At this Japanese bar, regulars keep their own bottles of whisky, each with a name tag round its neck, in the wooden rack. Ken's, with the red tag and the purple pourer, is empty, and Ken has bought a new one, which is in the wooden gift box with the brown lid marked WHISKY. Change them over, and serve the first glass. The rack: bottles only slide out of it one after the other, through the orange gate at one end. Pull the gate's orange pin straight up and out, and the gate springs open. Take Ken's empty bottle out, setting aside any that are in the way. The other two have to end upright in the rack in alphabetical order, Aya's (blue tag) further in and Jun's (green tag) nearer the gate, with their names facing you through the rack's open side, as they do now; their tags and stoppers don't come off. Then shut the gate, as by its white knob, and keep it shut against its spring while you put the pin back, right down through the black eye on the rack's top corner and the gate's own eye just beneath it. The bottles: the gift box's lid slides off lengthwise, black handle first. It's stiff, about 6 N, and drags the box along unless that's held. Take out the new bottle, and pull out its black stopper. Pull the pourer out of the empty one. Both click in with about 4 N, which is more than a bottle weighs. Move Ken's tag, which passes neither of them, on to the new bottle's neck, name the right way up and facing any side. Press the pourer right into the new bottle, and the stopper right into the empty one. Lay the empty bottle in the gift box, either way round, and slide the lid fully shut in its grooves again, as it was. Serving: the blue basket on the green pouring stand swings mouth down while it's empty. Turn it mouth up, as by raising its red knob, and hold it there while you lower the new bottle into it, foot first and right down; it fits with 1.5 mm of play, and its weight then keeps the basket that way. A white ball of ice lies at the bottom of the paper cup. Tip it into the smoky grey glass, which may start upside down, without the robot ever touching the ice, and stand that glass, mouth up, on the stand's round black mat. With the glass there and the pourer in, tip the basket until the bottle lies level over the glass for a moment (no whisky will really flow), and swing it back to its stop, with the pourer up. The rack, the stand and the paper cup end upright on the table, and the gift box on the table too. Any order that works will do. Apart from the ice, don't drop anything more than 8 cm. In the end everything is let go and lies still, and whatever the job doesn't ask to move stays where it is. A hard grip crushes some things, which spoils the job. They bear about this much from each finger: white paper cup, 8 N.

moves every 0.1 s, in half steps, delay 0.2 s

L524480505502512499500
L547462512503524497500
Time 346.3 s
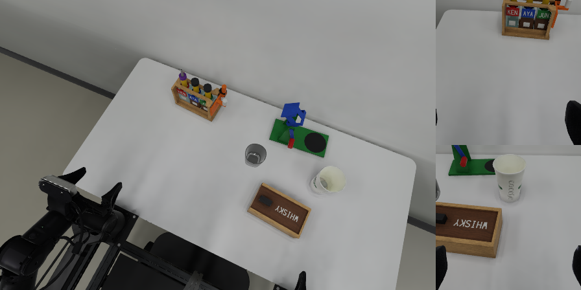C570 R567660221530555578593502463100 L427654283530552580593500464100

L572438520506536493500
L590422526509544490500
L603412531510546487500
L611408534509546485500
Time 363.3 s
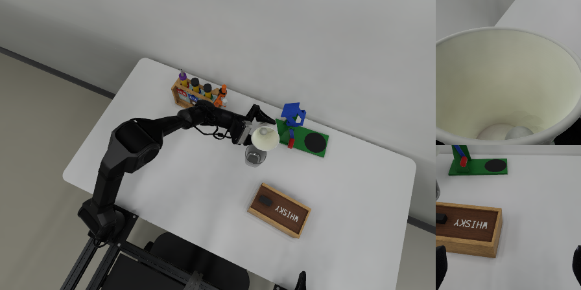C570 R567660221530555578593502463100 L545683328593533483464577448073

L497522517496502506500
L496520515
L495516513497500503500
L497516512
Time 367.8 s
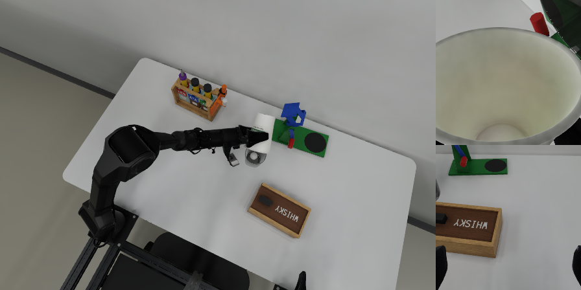C570 R567660221530555578593502463100 L540678323599507514487582555073

L501498493
hold
hold
hold
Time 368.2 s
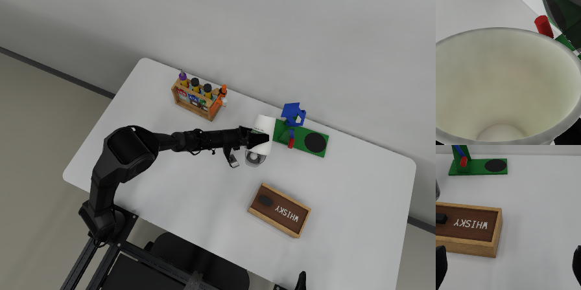C570 R567660221530555578593502463100 L541677322599506513487582556073

hold
R505488526502496499500 L501506508488502503500
R513476553502492499500 L502508514475502507500
R512476552504492498500 L503508516476500506500
R510474561504490498500 L502508519475500507500
R508474573504488498500 L501508522475500507500
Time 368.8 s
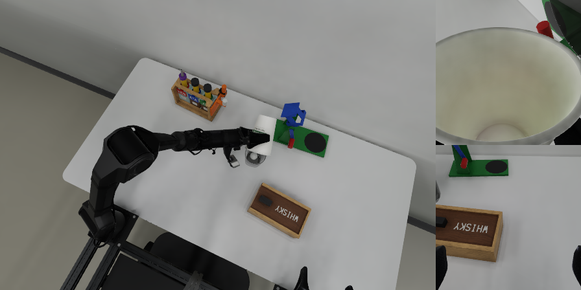C570 R569658226528555578594502465100 L541678322599509511486586549073

R508470586504484498500 L502510523471500509500
R506472567505488498500 L502508519479498507500
R504476568507490497500 L502512519477498508500
R499482577505488498500 L502514519475500509500
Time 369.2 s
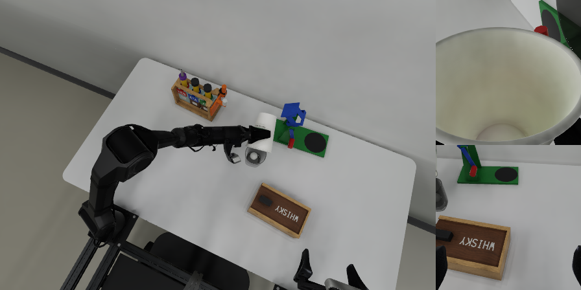C570 R570656237523556580596502472100 L542678324599514509484591537073

R499484590505486498500 L503514521471500509500
R500484570505492498500 L500516520477498508500
R498488569507492497500 L499520518475498509500
R492494576505490498500 L502522519474498510500
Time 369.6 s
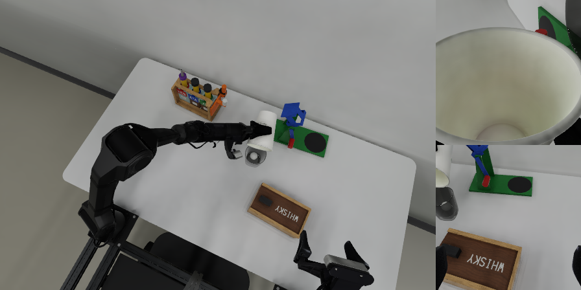C570 R569655250516555582598502480100 L542678325598518507480595525073

R489496588508488499500 L501524522470500511500
R492492567508492499500 L499522518477500508500
R488498567508490499500 L499522518475498509500
R480508572505488498500 L499522518474498510500
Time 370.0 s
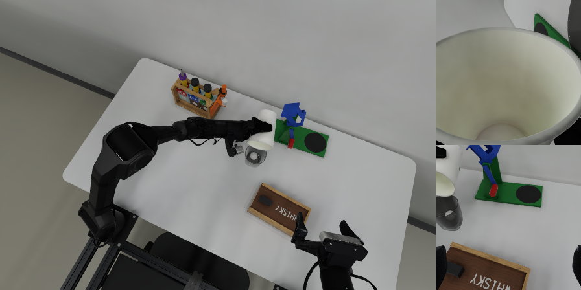C570 R568656260512555583599502484100 L543680327597522504477596514073

R476514583505486498500 L500522520470498511500
R480506564506490499500 L499520518478498510500
R479510562506490499500 L499522518475498509500
R472520565506490499500 L499522518474498510500
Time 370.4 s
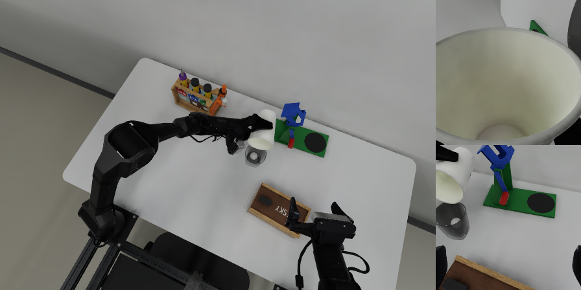C570 R565661272507555583600502491100 L543681328596527501473596500073

R465526575505486498500 L500524520470498511500
R473518558505490498500 L498520516477498508500
R472522554506490499500 L498520516475498509500
R466526557506490499500 L498522514474498510500
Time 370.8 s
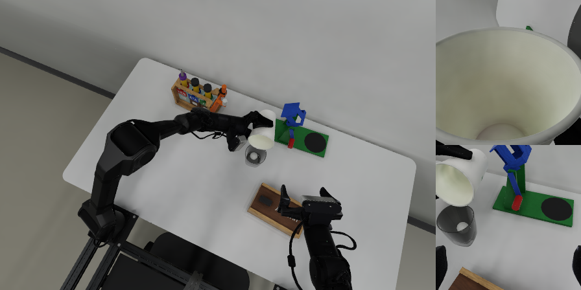C570 R560667281502555583600502497100 L544683329595530497470595487073

R459536564506488499500 L498522514470498511500
R469526549506490499500 L497520512477498508500
R468528545506490499500 L497518512477498508500
R459536545506488499500 L499518512473500508500
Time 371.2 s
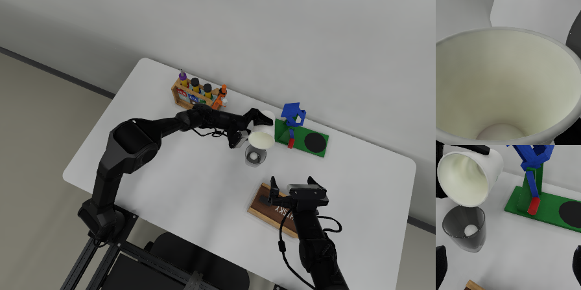C570 R555674289497555583600501503100 L544684330594534494466591475073

R450546551506486499500 L499518512468500508500
R462532539506490499500 L497514508476500506500
R463532534506490499500 L494514507475500507500
R456540533506488499500 L494512507472500506500
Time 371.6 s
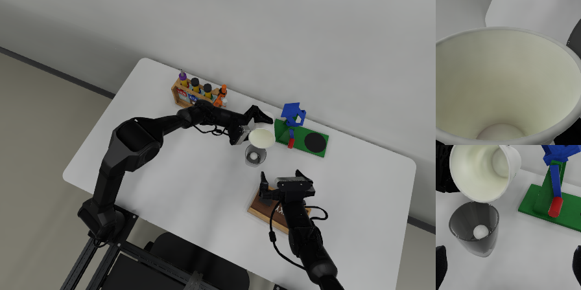C570 R549682294492555583600501509100 L544686331593536489463585464073

R448552536506488499500 L492512508468498508500
R464534527506490499500 L492512508476498506500
R467530524506492499500 L478494499475496502500
R465532520506492499500 L461476491469492499500
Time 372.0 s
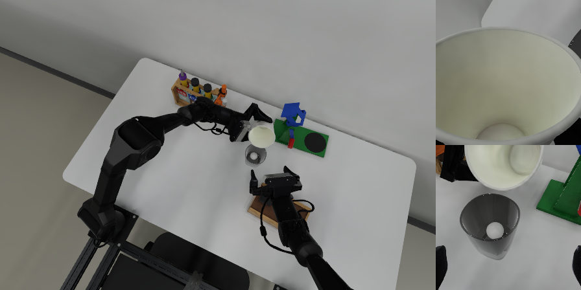C570 R543690298488555583599501514100 L543686331592537485461579453073

R472522517504492500500 L444460483469488494500
R483508512504496500500 L436444480474486490500
R493496510 L436438480478484486500
R495492509 L456456489486488489500
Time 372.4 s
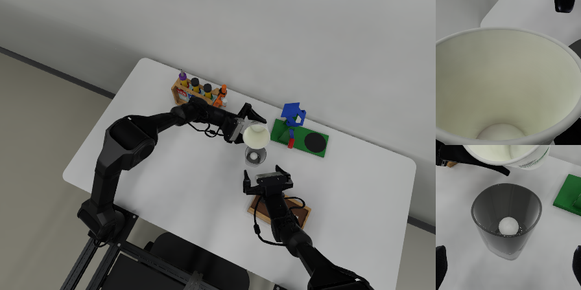C570 R539695299485555582599501517100 L534680327593533485465571439073

R495494509 L453462488489486490500
R496494506 L442462487486482489500
R496496506 L432460484484478488500
R497498503 L423466499481472487500
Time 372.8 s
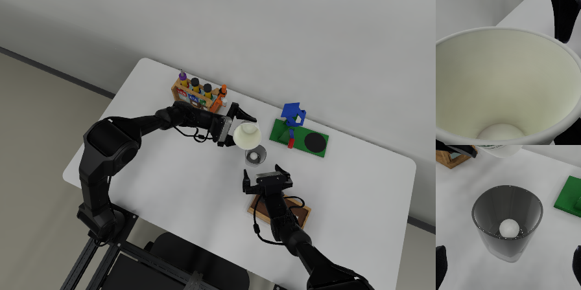C570 R539694300485554583598501517100 L527674324595528489472569433073

L417474511479468487500
L437486515483474492500
L440496527482474493500
L434504538480470494500
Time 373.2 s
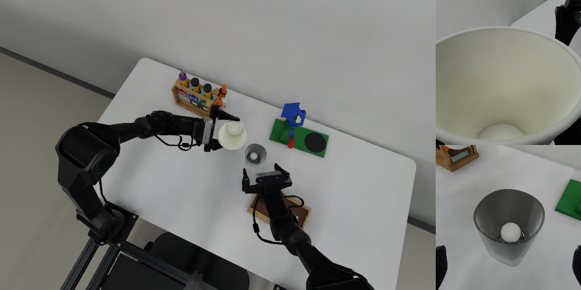C570 R539694300485553583598501518100 L515670323597522502487562423073

L448506532482476495500
L446510541482474495500
L443514549480472494500
L449514542481476496500
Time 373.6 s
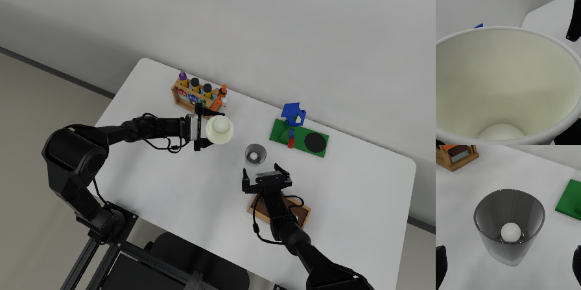C570 R539694300485553583598501518100 L506671328597522513499555417073

L443516545478472495500
L438520547477470493500
L446518541480474494500
L440520542480472494500
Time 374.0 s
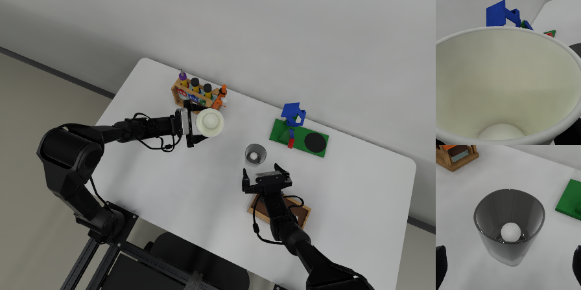C570 R539694300485553583598501518100 L496674335594522527515546412073

L434524543477470493500
L442524537480474494500
L437526537479472492500
L430528535476470491500
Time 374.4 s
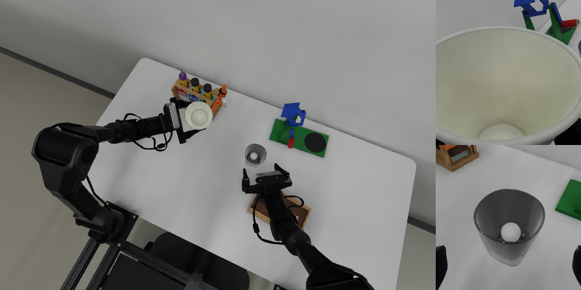C570 R539694300485553583598501518100 L487676341590523538527538412073

L440526529479474492500
L437526530479472492500
L430528535478470490500
L439526529481474491500
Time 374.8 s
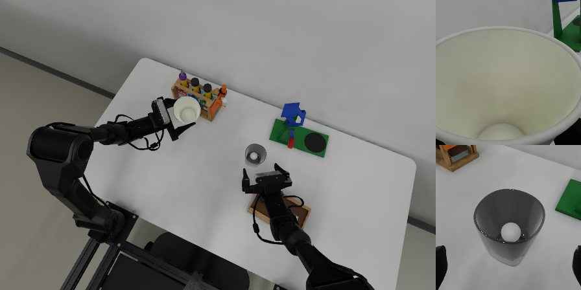C570 R539694300485553583598501518100 L476680346583525549542528414073

L437526535483472490500
L431526537483468490500
L437524535484472489500
L435524540484470489500
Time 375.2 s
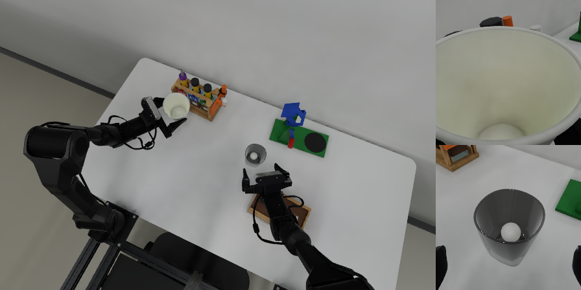C570 R539694300485553583598501518100 L467682351577526558555521419073

L431526546485468491500
L434524544487470490500
L431522552488468492500
L427522558490468491500
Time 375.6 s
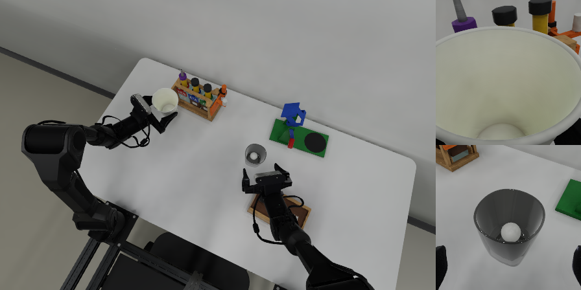C570 R539694300485553583598501518100 L457685357568527568568514428073

L426522561490468493500
L424524560490468493500
L426522555490468493500
L432522548490472493500
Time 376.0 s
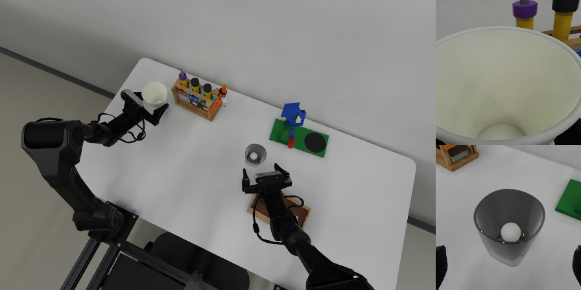C570 R539694300485553583598501518100 L446688366555528578580508441073

L442520541492476492500
L462516528493484494500
L466516522494486496500
L468516521496488495500
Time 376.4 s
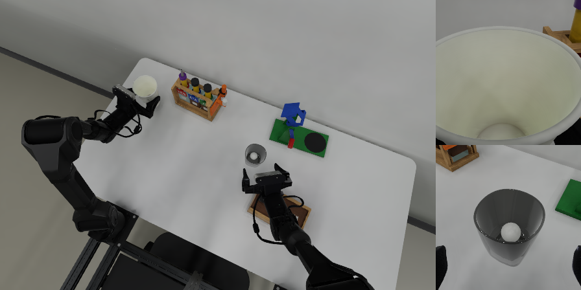C570 R539694300485553583598501518100 L438689371547529583586505450073

L465516520496488495500
L469516518497488497500
L472514517497488497500
L474514516497490497500
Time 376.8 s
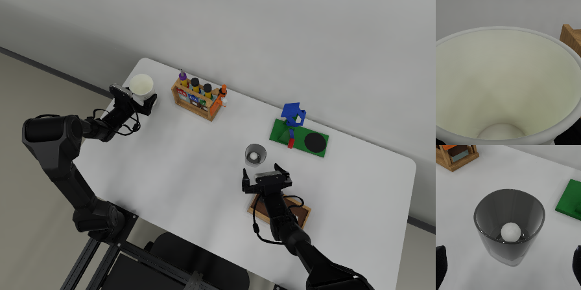C570 R539694300485553583598501518100 L435691373543529585589503454073

L472514517497490497500
L472514517497490497500
L477512512497492497500
L483512510497494497500
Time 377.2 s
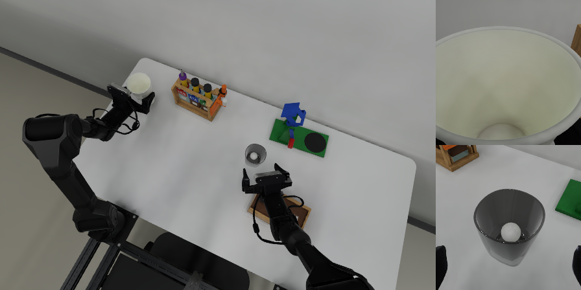C570 R539694300485553583598501518100 L433691375541529587590503457073

L487510506
L489510505
L489510505
L489510505
L492508506
L494506505
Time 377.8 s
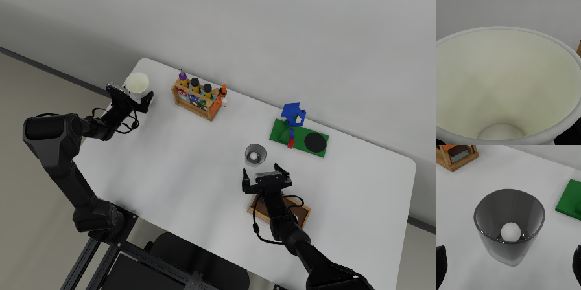C570 R539694300485553583598501518100 L431692376540529587591501458073

L496502502
hold
hold
hold
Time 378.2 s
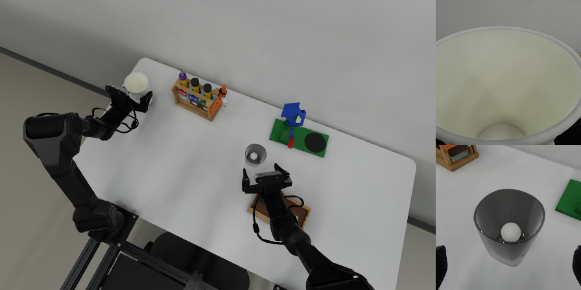C570 R539694300485553583598501518100 L430693376539530587591501459073

hold
L496508502
L495516502500498500500
L494518505
L497510503
L500506504
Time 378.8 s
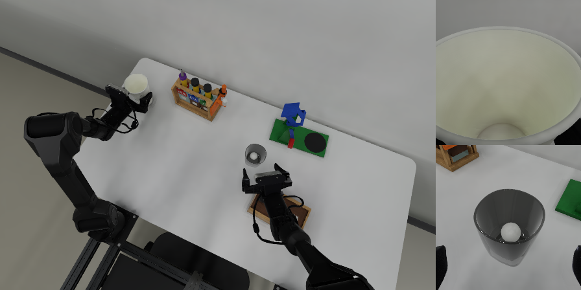C570 R539694300485553583598501518100 L429696376538532587592499460073

L502506504
L502508504
L502508504
L501504502
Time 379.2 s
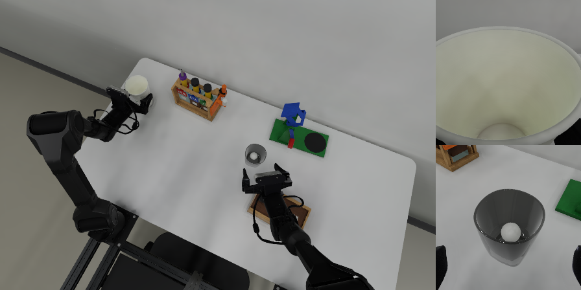C570 R539694300485553583598501518100 L429698376538532587592499461073

hold
hold
hold
hold
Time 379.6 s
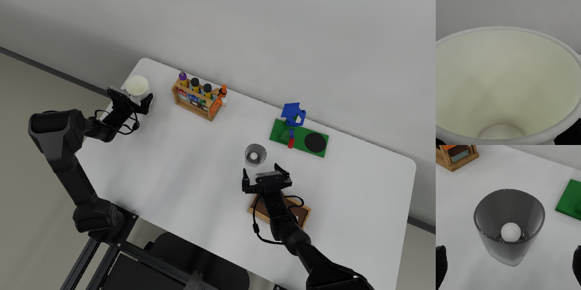C570 R539694300485553583598501518100 L429698377538530588592499460073

hold
hold
hold
hold
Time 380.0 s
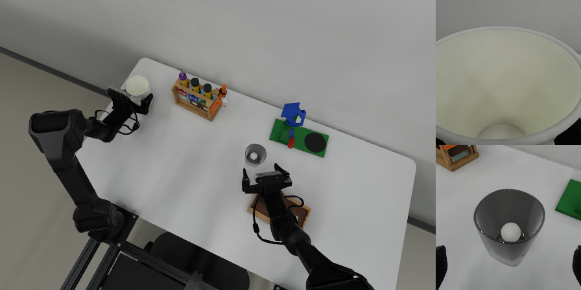C570 R539694300485553583598501518100 L429698377538529588592500460073

R496508521 L500502500498500501527
R493520543501502502500 L500500500498500501527
R490528557 L500500500498498501515
R490532561503504501500
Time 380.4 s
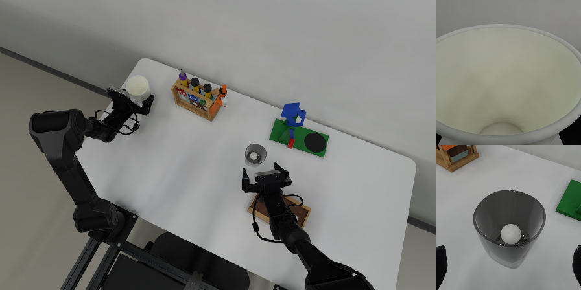C570 R538696303485553584598501518100 L429699377538530587592500460098

R495532557 L493480479
R498530554 L484462455
R500518535 L477450438
R501508517 L476444432
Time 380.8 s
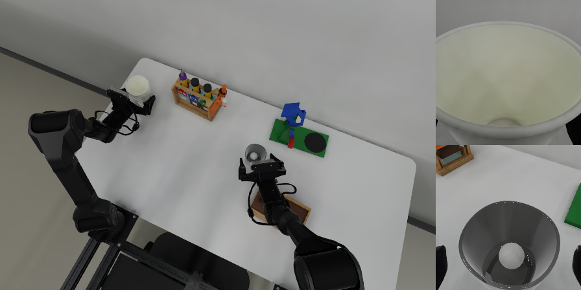C570 R536702314485552584599501516100 L426696373536531588593500462099

R504502505 L480444430
R504502500 L485438432502498499500
R504502500 L490434434502490499500
R504502500 L494444446502488499500
